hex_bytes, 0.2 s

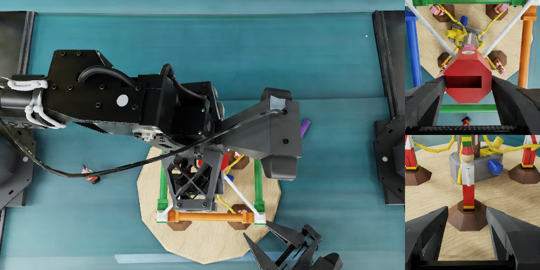R 109 730 17, -70 17 69, 70 2 71, 37. L 14 483 107, 26 97 -1, -2 0 -100, 42. Camera 775, 1 96 28, 100 -1 0

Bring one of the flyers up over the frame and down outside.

8008008008008008007687FD7FC8267EB8088148C0
